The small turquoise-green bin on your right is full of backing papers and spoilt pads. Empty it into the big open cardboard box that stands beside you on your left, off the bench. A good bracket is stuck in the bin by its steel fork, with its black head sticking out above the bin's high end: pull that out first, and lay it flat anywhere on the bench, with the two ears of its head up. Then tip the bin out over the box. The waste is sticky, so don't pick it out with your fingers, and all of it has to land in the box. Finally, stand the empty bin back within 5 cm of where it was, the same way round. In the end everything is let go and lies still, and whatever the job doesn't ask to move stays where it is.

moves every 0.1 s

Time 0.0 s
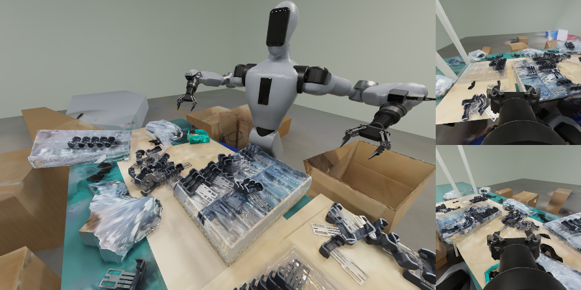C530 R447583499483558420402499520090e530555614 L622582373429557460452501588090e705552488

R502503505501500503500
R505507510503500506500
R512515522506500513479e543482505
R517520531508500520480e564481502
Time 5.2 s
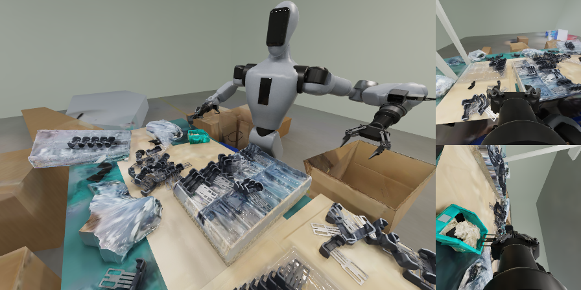C530 R454600513452514413487401491005e558542614 L622582373429557460452501588090e705552488

R500476498e493472504
R500486498
R500493499
R500496499
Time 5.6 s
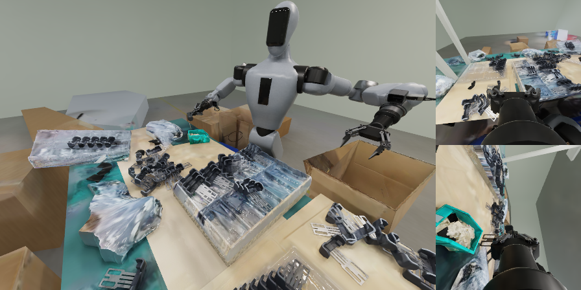C530 R454596513452514413487401491005e557536615 L622582373429557460452501588090e705552488

R500498499
R500498499
R500498499
R500498499
R500498499
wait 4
R499500497500502497497
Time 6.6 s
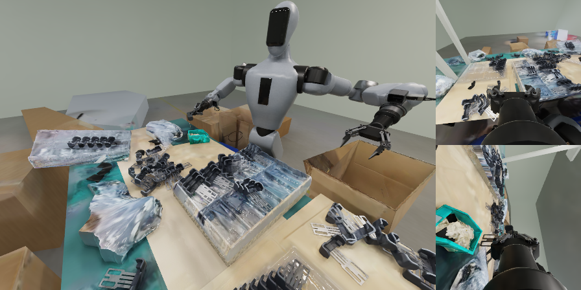C530 R454595512452514413486401491005e556535615 L622582373429557460452501588090e705552488

R499501494499503495497
R498501486498505488497
R497503481496507481497
R499502473495509476497
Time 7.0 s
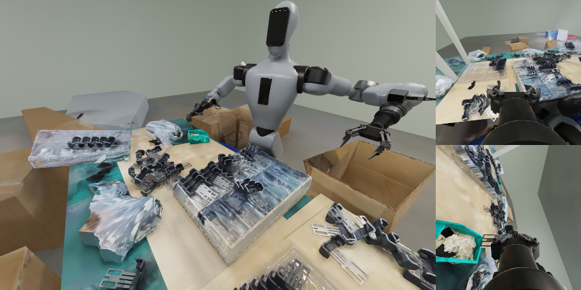C530 R452596508448520417469405497005e554532615 L622582373429557460452501588090e705552488

R498503470495511473497
R500503466495510473497e480508503
R500505467494510473497e477518502
R499508468493510474497
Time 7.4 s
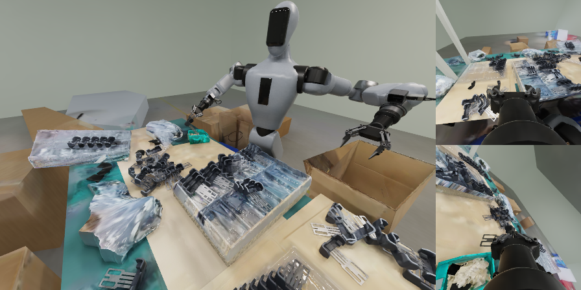C530 R451600496446539425430430515005e543535616 L622582373429557460452501588090e705552488

R500515469495510475497
R500522472495509477497
R502528472495508478497
R500538477496509478497
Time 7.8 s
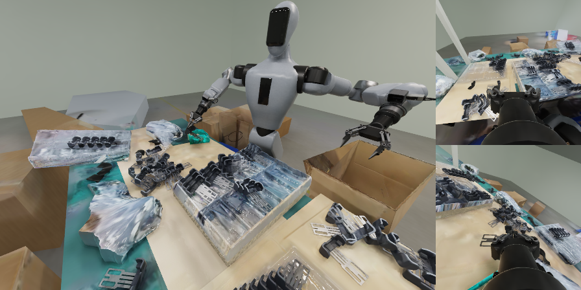C530 R451610484451552430413460531005e526546615 L622582373429557460452501588090e705552488

R501542477496509479497
R501548479496509480497
R502550480496508481497
R502549483497507482497
